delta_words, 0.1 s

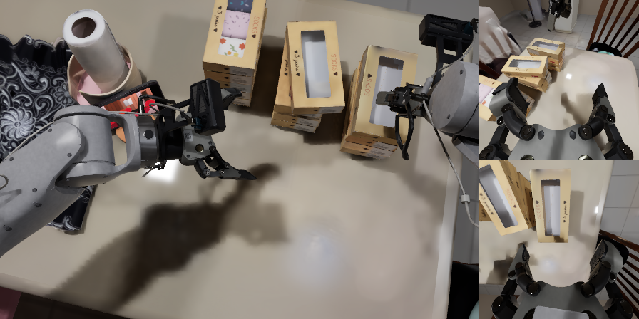R 288 658 259, 7 93 37, 98 1 -21, 119. L 16 644 203, 94 31 17, 16 4 -99, 121. Camera 884, 0 97 25, 100 0 0

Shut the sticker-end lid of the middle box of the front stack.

done
